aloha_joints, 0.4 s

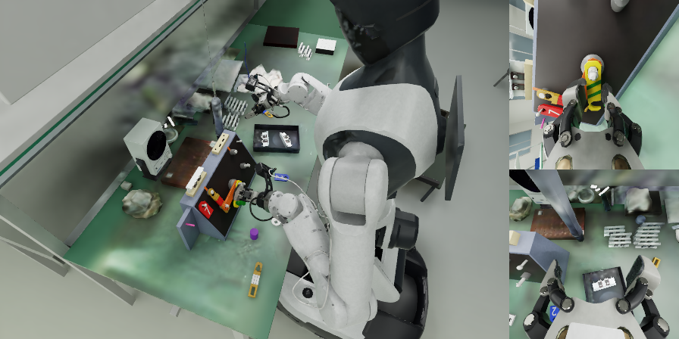R joints -88 -75 90 -126 -73 1 63, 463 -228 207, 81 16 -56, 17 -98 -3, 120. L joints 101 -59 -47 -118 132 9 -40, 341 120 106, 88 -17 -44, -46 -45 -77, 25. Camera 48 628 995, 26 -56 -79, -91 -41 0
[1.771, -1.031, -0.827, -2.068, 2.304, 0.148, -0.696, 0.21, -1.539, -1.314, 1.565, -2.192, -1.276, 0.017, 1.093, 1.00]

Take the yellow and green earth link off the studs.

[1.756, -1.001, -0.819, -2.086, 2.323, 0.098, -0.711, 0.00, -1.539, -1.314, 1.565, -2.192, -1.276, 0.017, 1.093, 1.00]
